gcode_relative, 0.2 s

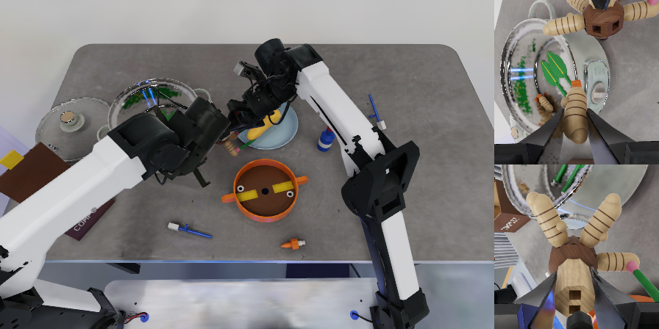R 395 40 178, -14 71 -69, 43 -58 -69, 26. L 321 133 234, 62 17 -77, -63 -47 -62, 19. Camera -3 3 739, 47 0 -88, -2 -100 0

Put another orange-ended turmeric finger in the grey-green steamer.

T1 G91 G1 X-0.3 Y0.0 Z-0.7 A0.8 B-14.2 C14.0 S0.0
T2 G91 G1 X21.7 Y14.7 Z-10.1 A-4.2 B4.4 C4.5 S0.0
